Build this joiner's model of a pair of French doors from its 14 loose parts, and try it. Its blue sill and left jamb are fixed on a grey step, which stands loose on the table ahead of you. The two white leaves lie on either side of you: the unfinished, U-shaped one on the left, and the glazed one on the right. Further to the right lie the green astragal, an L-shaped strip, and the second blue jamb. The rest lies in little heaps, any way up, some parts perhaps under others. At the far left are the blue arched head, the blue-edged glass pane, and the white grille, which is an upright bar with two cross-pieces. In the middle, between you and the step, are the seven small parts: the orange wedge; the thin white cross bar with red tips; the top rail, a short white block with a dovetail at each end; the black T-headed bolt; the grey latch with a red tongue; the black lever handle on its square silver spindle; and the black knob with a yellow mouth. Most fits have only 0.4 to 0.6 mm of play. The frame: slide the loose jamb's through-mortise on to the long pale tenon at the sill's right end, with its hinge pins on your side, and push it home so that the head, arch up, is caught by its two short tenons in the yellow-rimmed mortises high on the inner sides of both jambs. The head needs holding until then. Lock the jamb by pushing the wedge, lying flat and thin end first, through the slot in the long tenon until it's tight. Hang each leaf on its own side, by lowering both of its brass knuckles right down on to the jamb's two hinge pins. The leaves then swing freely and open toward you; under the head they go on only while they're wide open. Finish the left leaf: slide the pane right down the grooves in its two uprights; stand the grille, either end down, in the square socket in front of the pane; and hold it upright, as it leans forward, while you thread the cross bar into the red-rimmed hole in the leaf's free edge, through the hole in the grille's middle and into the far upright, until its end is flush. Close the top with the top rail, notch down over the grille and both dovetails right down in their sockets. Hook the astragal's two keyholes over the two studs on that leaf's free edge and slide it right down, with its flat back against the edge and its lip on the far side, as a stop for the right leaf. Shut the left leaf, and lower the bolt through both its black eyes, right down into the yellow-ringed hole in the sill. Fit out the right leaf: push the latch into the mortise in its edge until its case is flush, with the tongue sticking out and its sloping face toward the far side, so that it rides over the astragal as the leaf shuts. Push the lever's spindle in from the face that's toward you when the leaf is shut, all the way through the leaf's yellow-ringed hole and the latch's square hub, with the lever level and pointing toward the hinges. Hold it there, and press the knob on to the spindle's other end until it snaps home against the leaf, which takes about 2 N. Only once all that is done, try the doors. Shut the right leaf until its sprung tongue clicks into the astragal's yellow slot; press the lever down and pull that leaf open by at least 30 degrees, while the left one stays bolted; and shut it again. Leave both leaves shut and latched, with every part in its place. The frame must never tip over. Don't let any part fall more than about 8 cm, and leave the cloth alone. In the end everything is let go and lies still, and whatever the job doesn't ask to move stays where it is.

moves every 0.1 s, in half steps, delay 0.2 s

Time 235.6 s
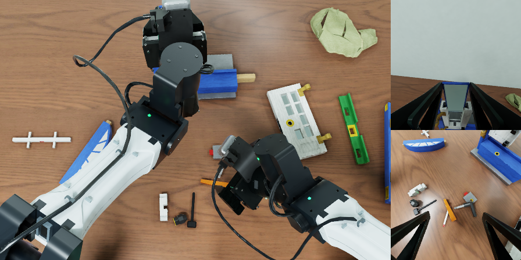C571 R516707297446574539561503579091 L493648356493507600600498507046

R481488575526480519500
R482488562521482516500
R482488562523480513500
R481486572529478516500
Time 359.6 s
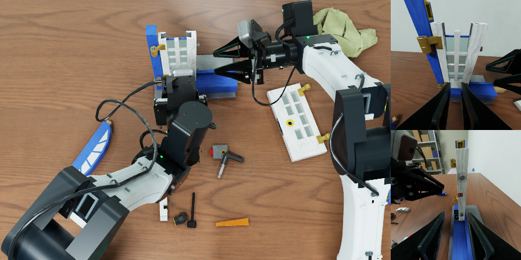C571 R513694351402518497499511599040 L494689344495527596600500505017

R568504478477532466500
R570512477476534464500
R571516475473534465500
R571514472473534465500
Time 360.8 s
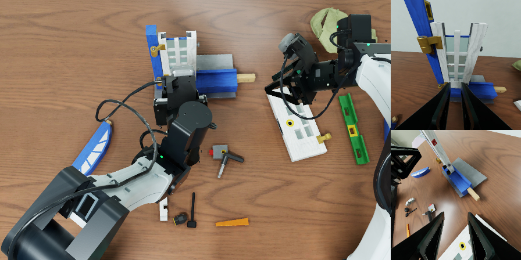C571 R543700341426565517552539576040 L494689344495527596600500505017

R580492489483532463500
R579490490484530464500
R576500488481528464500
R574512486480528466500
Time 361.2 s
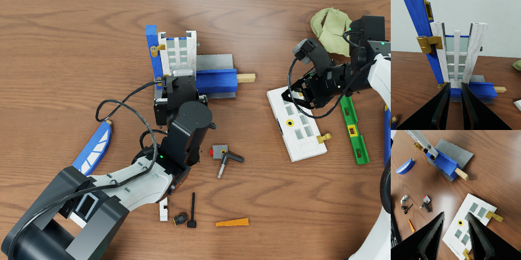C571 R553704338440578516568540561040 L494689344495527596600500505017

R573514485480528466500
R574516484478526464500
R574516484478526464500
R574518484478526464500
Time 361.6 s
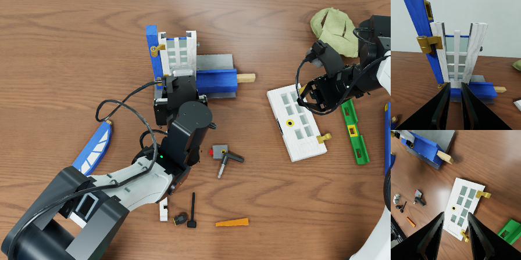C571 R562706335454588511580536547040 L494689344495527596600500505017

R571520481479524467500
R568520481480522468500
R567516483482520470500
R564514483482520470500
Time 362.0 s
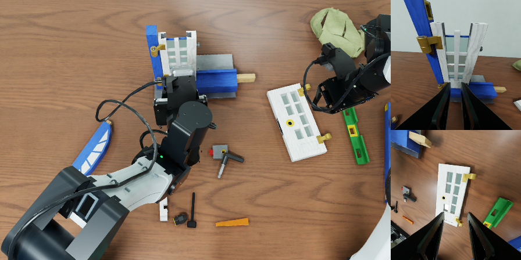C571 R571708332467594505589529535040 L494689344495527596600500505017

R567514483481520467500
R568514481481520467500
R568514478481518467500
R564512480483516468500
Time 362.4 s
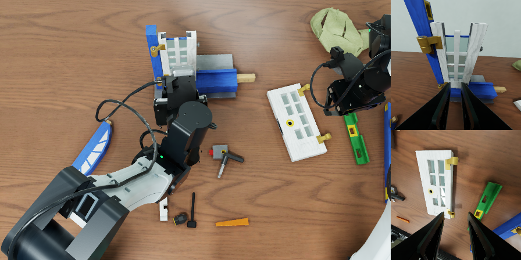C571 R578711330479598497595521524040 L494689344495527596600500505017

R553510483486514474500
R547508486487512475500
R542506487489510479500
R540504488491508481500
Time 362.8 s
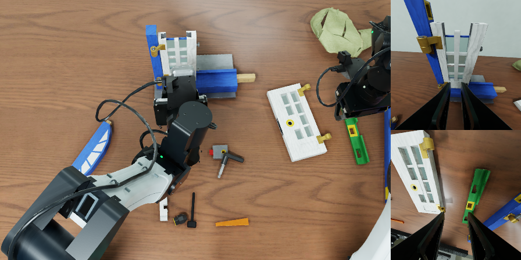C571 R584713328488599490598514517040 L494689344495527596600500505017

R538504488492508482500
R532502491494506483500
R531502490494506483500
R532502491494506483500
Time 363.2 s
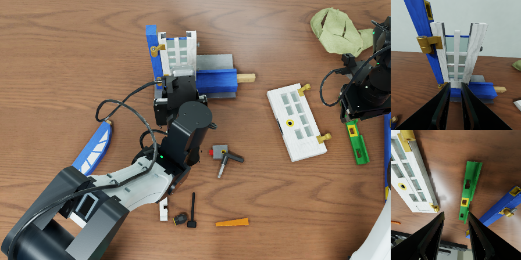C571 R588714326493599486599509513040 L494689344495527596600500505017

R532502491494506483500
R528502493495506487500
R522500493497504489500
R519498493498504490500
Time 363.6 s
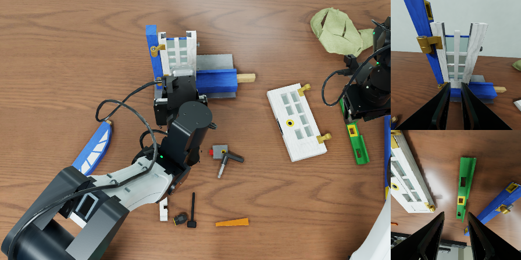C571 R590714326497599484599505511040 L494689344495527596600500505017

R517498494498504490500
R517498494497502492500
R514498494498502493500
R510498498
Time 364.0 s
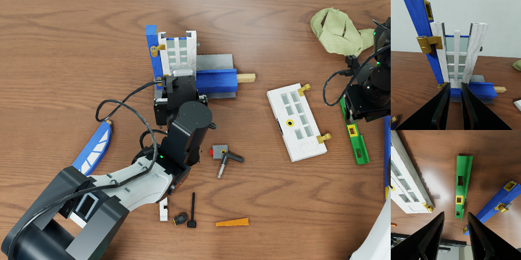C571 R591714325498599483599504510040 L494689344495527596600500505017

R506500500
hold
hold
hold
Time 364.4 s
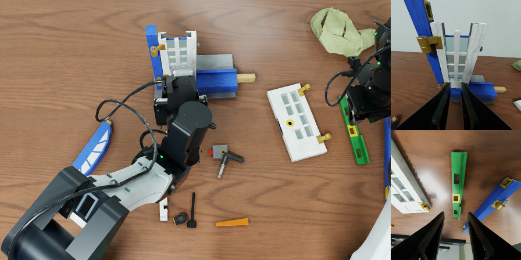C571 R593714325501598482600501510040 L494689344495527596600500505017

hold
R497510494499500501500
R497518489
R495522485494500503500
R496526483494498503500
R497526489
R497524489
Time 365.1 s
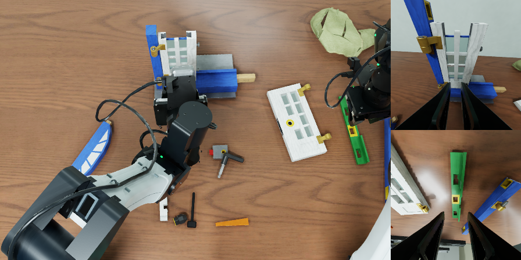C571 R593715325501598483600501510040 L494689344495527596600500505017

R495526490496498502500
R498530493
R497526489
R495528485494498503500
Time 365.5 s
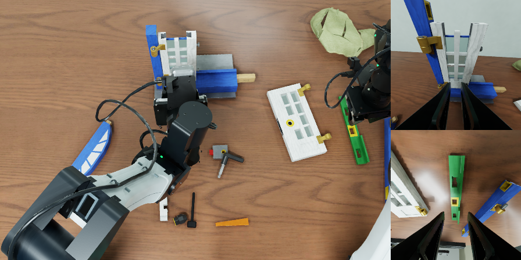C571 R593716326501599484600500509040 L494689344495527596600500505017

R495526485
R496524483494498503500
R495518485494498503500
R495518485494498503500
